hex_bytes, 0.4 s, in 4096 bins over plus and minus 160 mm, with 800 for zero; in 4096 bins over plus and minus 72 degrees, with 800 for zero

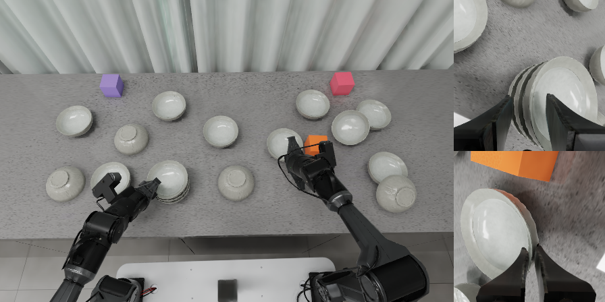R 201 799 362, -5 85 52, 25 51 -82, 7. L -216 755 252, 15 75 65, 72 -53 44, 33. Camera 850, 0 90 44, 100 0 0

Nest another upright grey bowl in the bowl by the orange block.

7FF80B80380C7FD7FFAC28017F98057F8804800FFF
